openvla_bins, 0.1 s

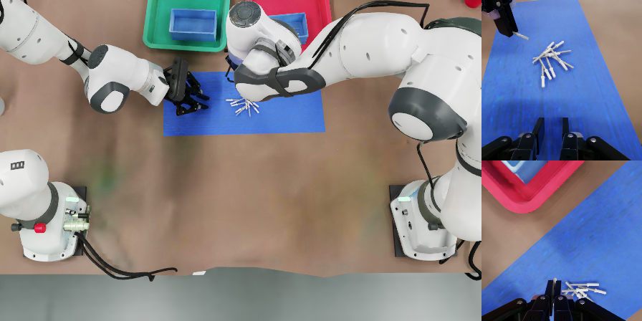R 15 -237 1271, 2 22 97, 78 61 -15, 5. L -111 -176 1316, 70 23 67, -11 97 -22, 24. Camera 1257, -1 -23 -97

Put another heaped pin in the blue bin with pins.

128 127 125 128 124 113 0 128 128 128 128 128 128 71
